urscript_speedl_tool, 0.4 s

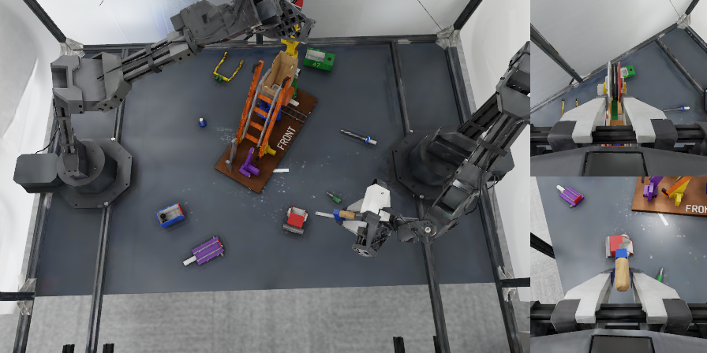R 172 829 158, -73 65 22, 34 7 94, 20. L 34 612 540, 35 71 61, 86 1 -51, 16. Camera 968, -1 95 30, 100 1 0

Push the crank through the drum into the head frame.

speedl(in_tool([0.125, 0.044, 0.060, 0.14, -0.07, 0.69]), a=5) # right
rq_move(255) # right
speedl(in_tool([0.000, 0.000, 0.000, 0.00, 0.00, 0.00]), a=5) # left
rq_move(255) # left
